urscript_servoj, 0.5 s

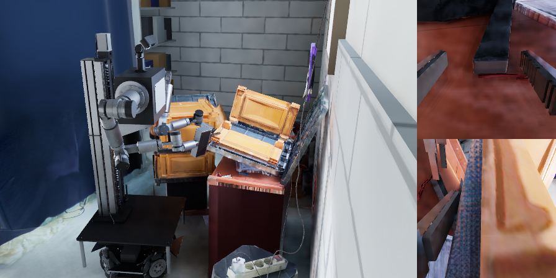R joints 90 -118 -111 -84 -129 -33 27, 369 152 146, 60 80 -6, 23 -10 97, 40. L joints -84 -113 60 -114 -48 65 72, 483 340 28, 86 -38 -34, -41 -91 0, 56. Camera 509 -1778 840, -9 93 -34, 100 10 0
servoj([1.5628, -2.0603, -1.9334, -1.4628, -2.2446, -0.5706, 0.4646]) # right
rq_move(143) # right
servoj([-1.4639, -1.9661, 1.0405, -1.9942, -0.8349, 1.1258, 1.2560]) # left
rq_move(98) # left

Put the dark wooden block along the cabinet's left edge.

rq_move(255) # right
servoj([-1.5147, -1.8881, 1.0595, -1.9162, -0.8573, 1.1712, 1.2454]) # left
